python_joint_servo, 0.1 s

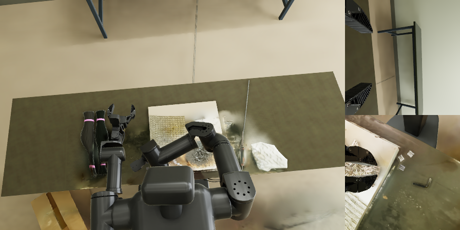R joints -64 -1 108 -103 -21 79 34, 241 77 44, 0 0 -100, 90 44 0, 20. L joints -1 11 -3 -89 8 11 -6, 585 236 138, 95 -14 -28, -15 -99 -2, 105. Camera 54 -21 1411, 32 -2 -95, -11 -99 -2
right.servo_j([-1.116, -0.010, 1.887, -1.792, -0.362, 1.372, 0.597])
right.gripper.move(0.020)
left.servo_j([-0.020, 0.189, -0.055, -1.554, 0.132, 0.185, -0.096])
left.gripper.move(0.105)

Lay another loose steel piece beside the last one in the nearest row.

right.servo_j([-1.116, -0.010, 1.888, -1.788, -0.361, 1.368, 0.598])
right.gripper.move(0.008)
